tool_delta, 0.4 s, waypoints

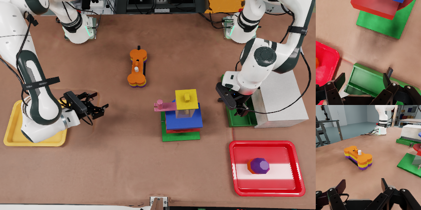R -296 883 366, 63 47 62, 71 -2 -70, 87. L 327 874 317, -1 99 -11, -39 10 92, 87. Camera 1039, -2 93 35, 100 2 0

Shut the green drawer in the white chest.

R500500500500500500501 L491604549487495542457
